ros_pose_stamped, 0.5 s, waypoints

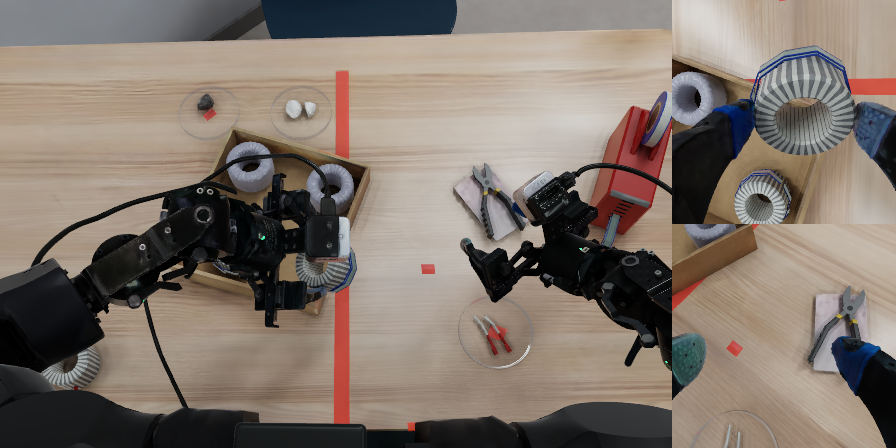R 315 -173 116, 59 55 -59, 63 -77 -9, 80. L 263 34 129, 13 -52 -84, -99 1 -16, 62. Camera -1 -11 865, 39 3 -92, 2 -100 -3
right_pose: {position: {x: 0.3151, y: -0.1730, z: 0.1159}, orientation: {x: -0.846, y: -0.279, z: -0.413, w: 0.191}}
right_gripper: {position: 0.0802}
left_pose: {position: {x: 0.2630, y: 0.0345, z: 0.1294}, orientation: {x: 0.659, y: -0.698, z: 0.244, w: 0.139}}
left_gripper: {position: 0.0619}

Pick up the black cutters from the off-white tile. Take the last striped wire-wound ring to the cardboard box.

right_pose: {position: {x: 0.3579, y: -0.1994, z: 0.0979}, orientation: {x: -0.878, y: -0.197, z: -0.420, w: 0.119}}
right_gripper: {position: 0.0803}
left_pose: {position: {x: 0.2944, y: 0.0552, z: 0.1275}, orientation: {x: 0.744, y: -0.659, z: 0.099, w: 0.055}}
left_gripper: {position: 0.0464}
